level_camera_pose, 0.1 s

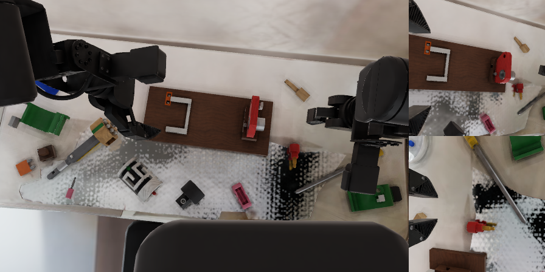R 229 785 199, -8 98 18, -99 -10 12, 33. L -82 736 213, 49 87 -1, -2 0 -100, 100. Camera 855, 0 98 21, 100 0 0
R557696300492598518401490512033 L480684303549587499498500400100

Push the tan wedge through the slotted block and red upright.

R557696304491598515400492497032
